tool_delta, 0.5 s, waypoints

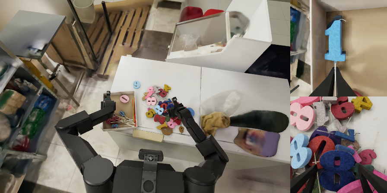R 208 1092 474, -30 77 56, 90 3 43, 73. L -273 1116 495, -28 91 31, 96 26 12, 3. Camera 1140, 1 89 47, 100 -1 0

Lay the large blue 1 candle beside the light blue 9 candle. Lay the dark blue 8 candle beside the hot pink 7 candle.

R499499515500500500499 L515490461500500500497
